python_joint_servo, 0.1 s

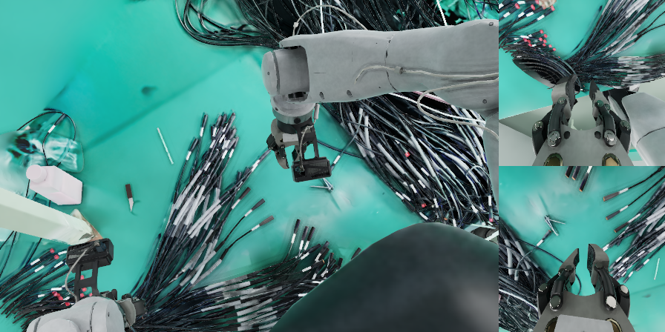R joints 19 -66 -55 -73 -103 -38 -51, 396 -192 91, -32 17 -93, 40 92 3, 14. L joints 18 -24 -10 -127 11 39 -72, 319 221 178, 14 -6 -99, -35 -94 0, 22. Camera 208 35 1018, 23 -15 -96, -56 -83 0
right.servo_j([0.336, -1.155, -0.958, -1.273, -1.804, -0.661, -0.883])
right.gripper.move(0.014)
left.servo_j([0.316, -0.420, -0.182, -2.220, 0.190, 0.686, -1.257])
left.gripper.move(0.022)

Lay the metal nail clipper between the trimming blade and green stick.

right.servo_j([0.353, -1.199, -1.071, -1.315, -2.052, -0.442, -1.009])
